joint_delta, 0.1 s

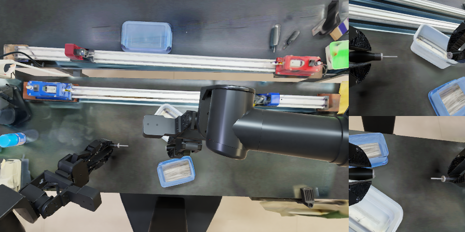R joints -60 -32 96 -111 -50 61 23, 202 -6 90, -33 31 -89, 94 4 -34, 23. L joints 42 65 -24 -126 -27 16 -7, 197 195 76, 45 -45 -77, -87 -1 -50, 21. Camera 289 -19 861, 1 1 -100, 3 -100 -1

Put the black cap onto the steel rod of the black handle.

R523568468566485528505477 L500500500501500499500479
